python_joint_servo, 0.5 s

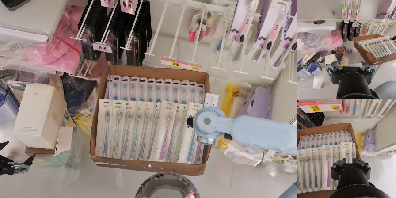R joints -128 -45 97 123 166 -1 70, 437 -115 697, 36 2 -93, -13 -99 -7, 29. L joints 130 -52 -110 -122 -51 36 52, 291 461 767, 74 -30 -60, -36 -93 2, 103. Camera -87 27 1950, 44 3 -90, 6 -100 0
right.servo_j([-2.232, -0.789, 1.699, 2.141, 2.902, -0.018, 1.230])
right.gripper.move(0.029)
left.servo_j([2.264, -0.910, -1.925, -2.123, -0.895, 0.630, 0.907])
left.gripper.move(0.103)

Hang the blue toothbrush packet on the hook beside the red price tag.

right.servo_j([-2.306, -0.801, 1.751, 2.095, 2.894, -0.057, 1.262])
right.gripper.move(0.024)
